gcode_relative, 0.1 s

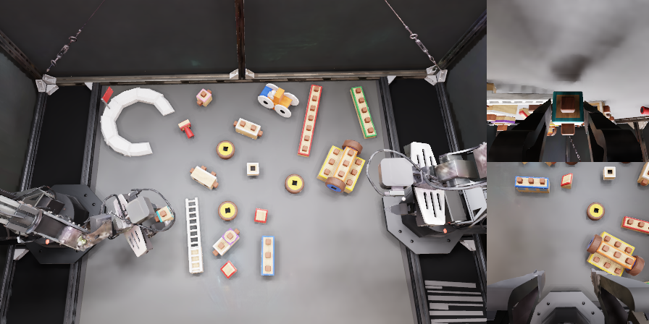R 3 -289 234, 1 41 -91, 100 -1 0, 51. L 6 207 40, 32 -65 -69, 89 46 -1, 31. Camera -146 0 925, 31 0 -95, -3 -100 -1

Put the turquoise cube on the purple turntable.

T1 G91 G1 X0.0 Y0.0 Z0.0 A0.0 B0.0 C0.0 S51.8
T2 G91 G1 X-11.2 Y-8.9 Z3.4 A-0.3 B-0.6 C-3.6 S0.0
